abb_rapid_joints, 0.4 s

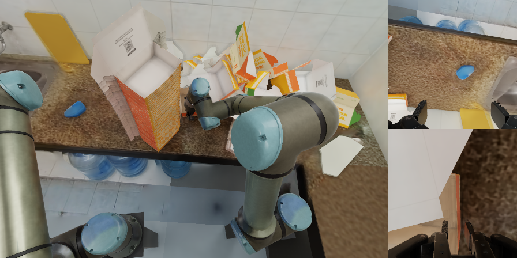R joints 106 -68 115 -157 -89 -74, 542 -2 55, 30 11 -95, -96 1 -30, 26. L joints 109 -114 106 -111 -99 17, 379 530 431, 49 1 -87, 0 100 1, 88. Camera -64 64 914, 50 -9 -86, -10 -99 4
T_ROB_R: MoveAbsJ [106.3,-67.7,115.3,-156.9,-88.6,-73.6], vmax, fine, tool0;
T_ROB_R: g_MoveTo 26.0;
T_ROB_L: MoveAbsJ [108.8,-113.7,105.7,-110.8,-99.3,17.2], vmax, fine, tool0;
T_ROB_L: g_MoveTo 87.6;

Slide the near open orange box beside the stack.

T_ROB_R: MoveAbsJ [106.2,-67.0,115.3,-157.5,-88.6,-73.6], vmax, fine, tool0;
T_ROB_R: g_MoveTo 25.9;
